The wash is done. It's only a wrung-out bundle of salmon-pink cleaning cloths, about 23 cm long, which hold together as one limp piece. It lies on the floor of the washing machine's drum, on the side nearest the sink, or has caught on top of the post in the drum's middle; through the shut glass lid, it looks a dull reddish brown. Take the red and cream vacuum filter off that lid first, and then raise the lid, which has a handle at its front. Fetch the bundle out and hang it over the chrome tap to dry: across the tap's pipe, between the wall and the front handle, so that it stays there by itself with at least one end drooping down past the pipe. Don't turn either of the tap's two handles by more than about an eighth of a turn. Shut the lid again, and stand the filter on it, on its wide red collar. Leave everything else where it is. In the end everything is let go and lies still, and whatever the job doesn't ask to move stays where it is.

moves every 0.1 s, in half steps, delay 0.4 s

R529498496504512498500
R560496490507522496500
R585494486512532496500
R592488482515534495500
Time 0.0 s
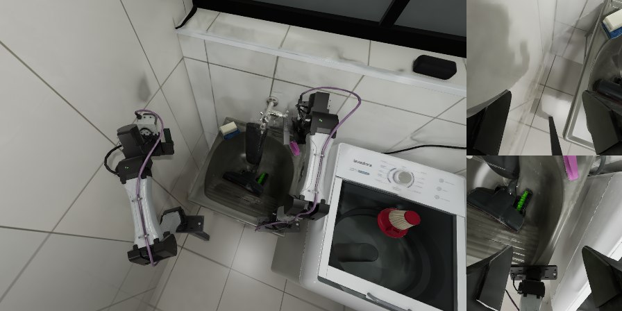C562 R565668352505587548600495499087 L421667353503554584600498498087

R581482483519530493500
R580478482520528490500
R581478479520530490500
R578480481518528491500
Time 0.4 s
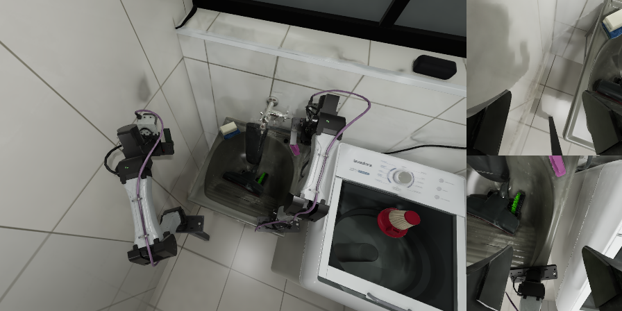C562 R575670351511587547599495486087 L421667353503554584600498498087

R577482479517528489500
R577482474519530488500
R572482474519528488500
R574480469518530486500
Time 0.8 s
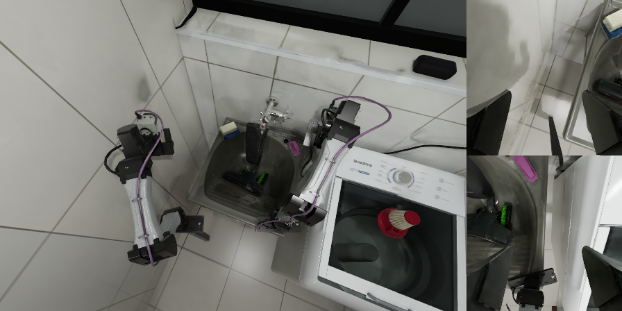C562 R589669346523584549594494467087 L421667353503554584600498498087

R576478468518532486500
R570480469516530487500
R571482464516532487500
R571484459517534485500
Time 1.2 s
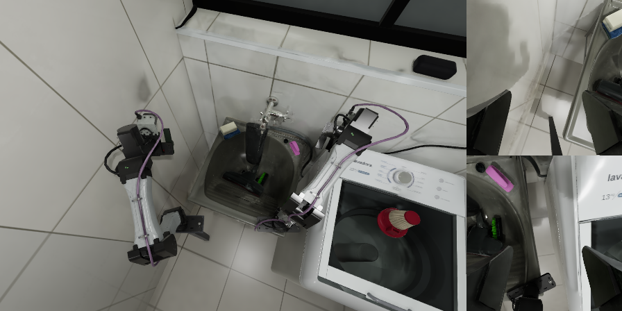C562 R601670341534581547587493451087 L421667353503554584600498498087

R567482459517534485500
R567480455517534485500
R571478450516536483500
R569482447513536482500
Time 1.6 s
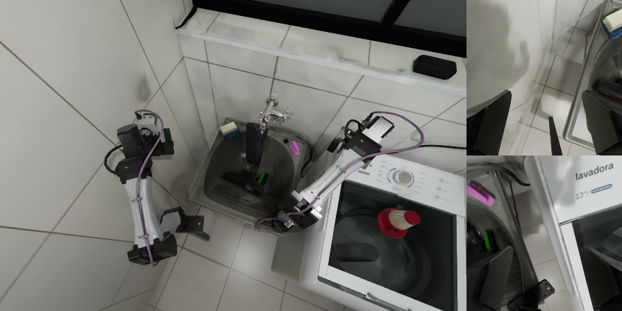C562 R612670334544578544578492437087 L421667353503554584600498498087

R568484443511536483500
R566482440511536481500
R565482438511536481500
R562482432510538479500
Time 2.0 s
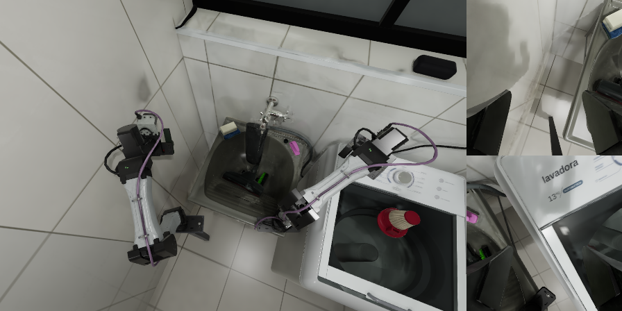C562 R622672326553575539565493424087 L421667353503554584600498498087

R560484429510538479500
R560482424509538478500
R545476448508526480500
R543476447506526481500
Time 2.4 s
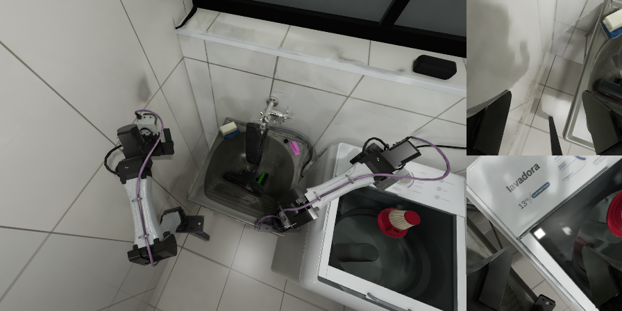C562 R631674316562572530550493414087 L421667353503554584600498498087

R544478442505528479500
R550488423504534482500
R540488437503528483500
R541484439503526483500
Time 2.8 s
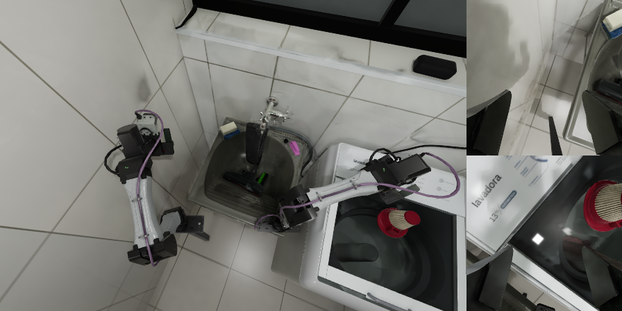C562 R638676305569570521535493407087 L421667353503554584600498498087

R540488442503526483500
R542490436503526483500
R540494442502524486500
R534490456503520487500
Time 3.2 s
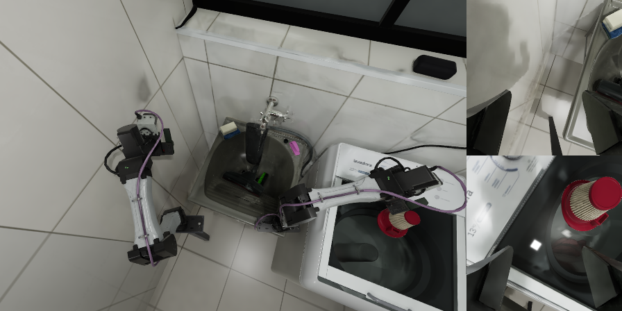C562 R643677295573567512522492403087 L421667353503554584600498498087

R531492464501516488500
R528496468502514490500
R526498471500514491500
R524496472500514491500
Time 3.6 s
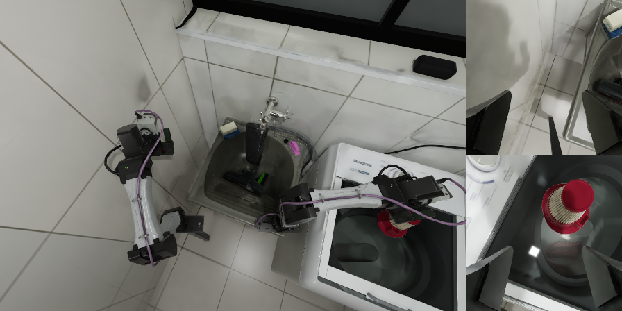C562 R646677287577564504511492401087 L421667353503554584600498498087

R523496475501512493500
R522496473501512493500
R522496473501512493500
R520494478500510491500
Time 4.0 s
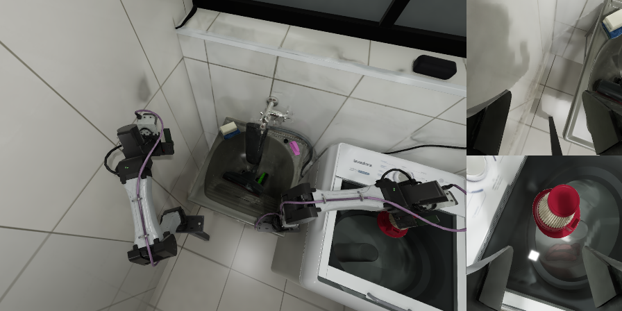C562 R649677283578562500506492400087 L421667353503554584600498498087

R516492483500510491500
R513494486501508493500
R512492489501508493500
R512492489501506493500
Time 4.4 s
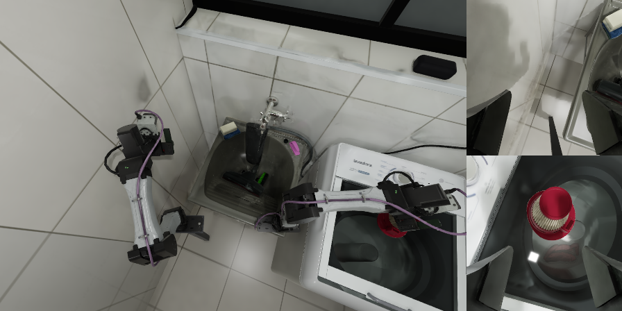C562 R650678280579562497502492400087 L421667353503554584600498498087

R512492489499506494500
R512492489499506494500
R511492490500504496500
R508496494
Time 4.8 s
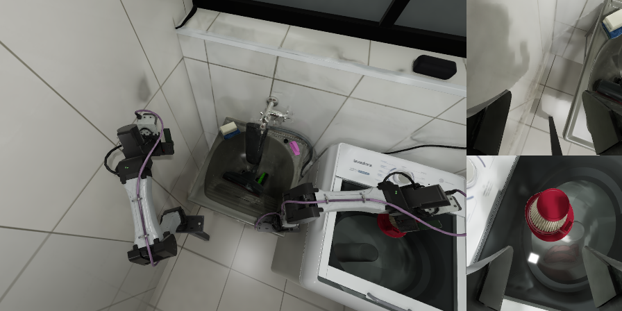C562 R650678280579561496501492400087 L421667353503554584600498498087

R504498495
hold
hold
hold
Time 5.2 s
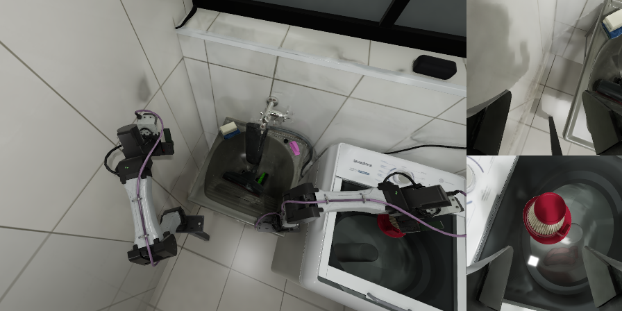C562 R651677278580560495499492400087 L421667353503554584600498498087

R517512498
R534524496
R554538495500502500500
R558542495
R550532497
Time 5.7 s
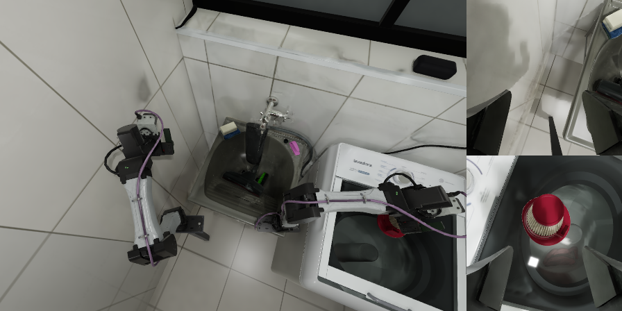C562 R652678278580559494499492400087 L421667353503554584600498498087

R543520496
R538512496
R535512498
R529508499
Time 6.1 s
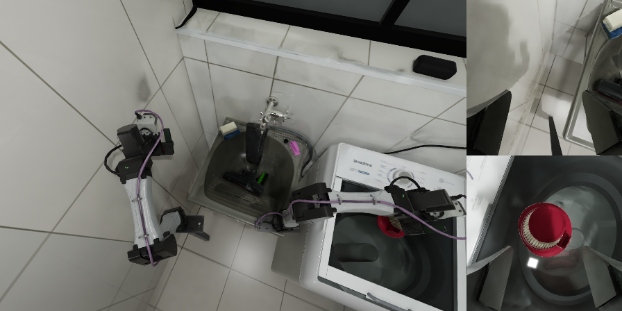C562 R659685277579561494498492400087 L421667353503554584600498498087

R523502502
R521498501
R521496501
R522498500
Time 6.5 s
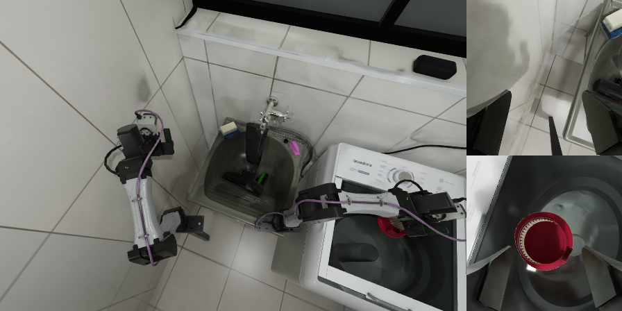C562 R664689276579561493497492400087 L421667353503554584600498498087

R522498500
R521494501
R517488503
R513482503499498494500
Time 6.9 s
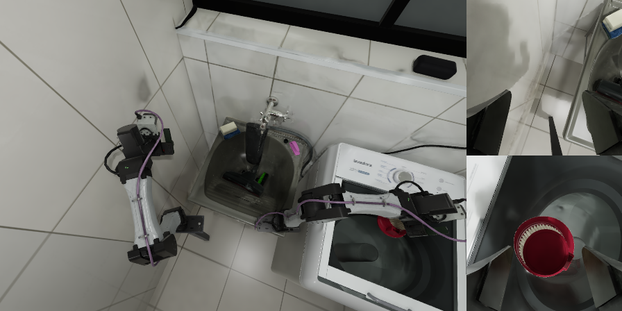C562 R667691276579561493497492400087 L421667353503554584600498498087

R511480503501498493460
R510480502499498494460
R508482503500498496460
R508482503500498496473
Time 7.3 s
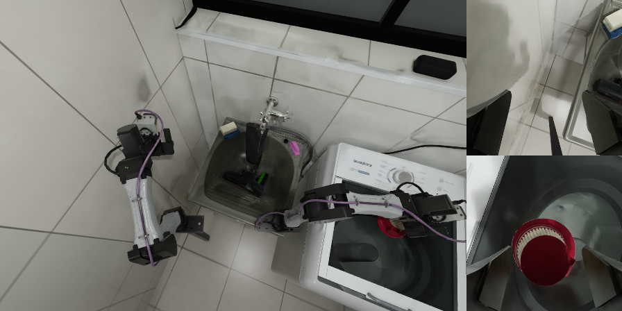C562 R668694276579561493497492400087 L421667353503554584600498498087

R508482503500498496473
R508482503500498496473
R505484502
R504490503
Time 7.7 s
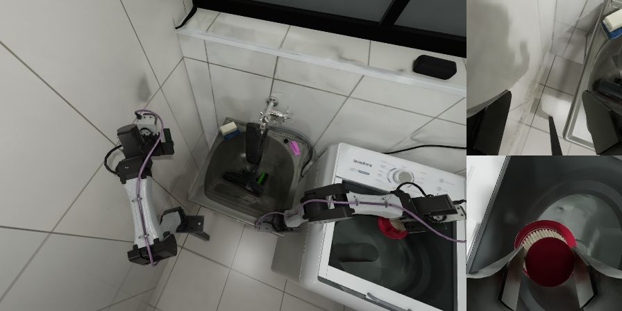C562 R669693276579561493497492400058 L421667353503554584600498498087

R501496502
hold
hold
R499470503
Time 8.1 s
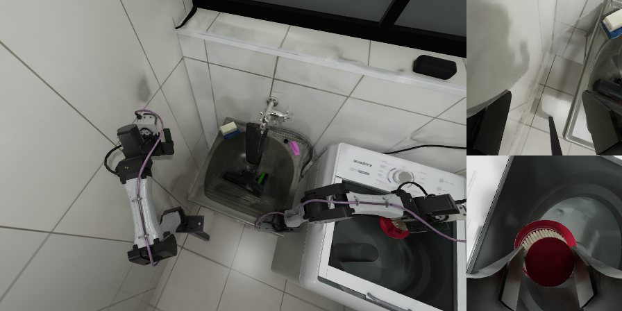C562 R670692276580560493497492400058 L421667353503554584600498498087

R497442504
R481426516500492500490
R462432531500486504490
R447458536499484512490
R427474551499476512490
R415474566501470506490
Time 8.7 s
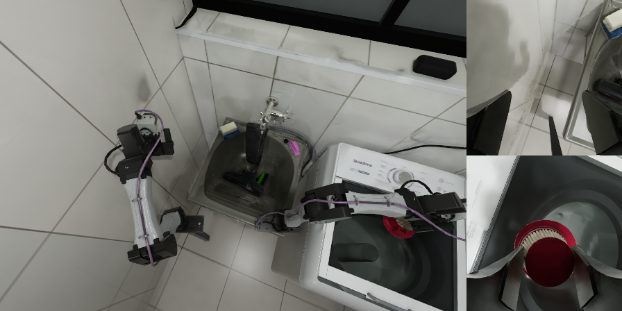C562 R671684276582557493497493400058 L421667353503554584600498498087

R404474576502466504490
R418488560500472504490
R420508559499472507490
R421522561498470510490
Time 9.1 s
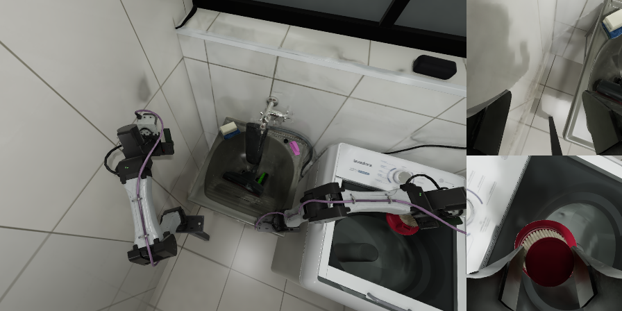C562 R668678280581558498502493400058 L421667353503554584600498498087

R410528570499466512490
R424516557500472509490
R423508555500472504490
R419512557498472505490
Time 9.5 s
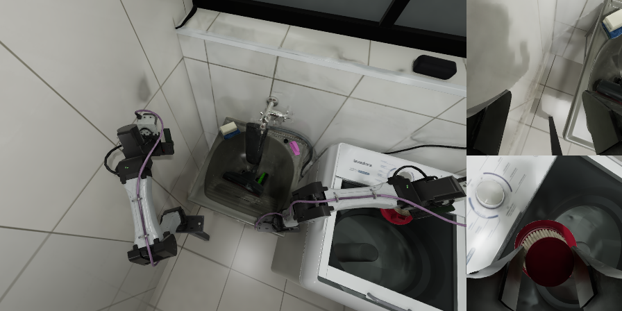C562 R659672288583556508514494401058 L421667353503554584600498498087

R408518567499468507490
R424518554499472507490
R424518550499472507490
R421520552497472508490
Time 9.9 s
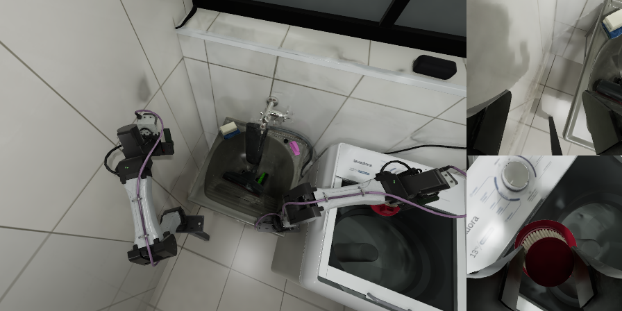C562 R651672297580557519527494404058 L421667353503554584600498498087

R407524563498466510490
R420522550497472508490
R419520544499472507490
R417524544497470508490
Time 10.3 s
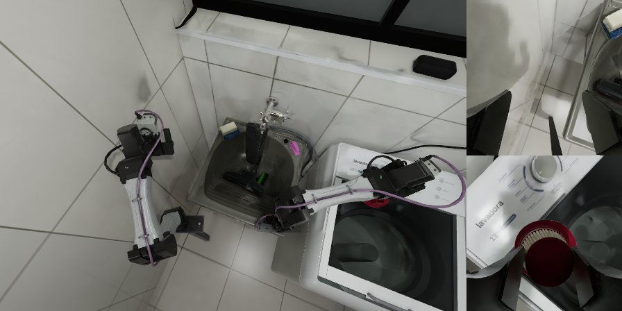C562 R642671307577556530540494408058 L421667353503554584600498498087

R405526555497464508490
R420526541497472508490
R418526537497470508490 L520504503504508498500
R414528537497468508490 L541508506507514496500
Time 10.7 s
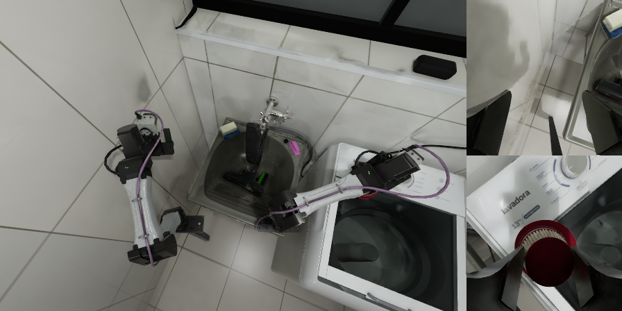C562 R633670315573556540552495415058 L421667353503554584600498498087

R405530546496462509490 L556510508510520497500
R397530546496458509490 L573506510516526496500
R399530540496458506490 L579500514521528494500
R405534535495460507490 L580498515523526493500
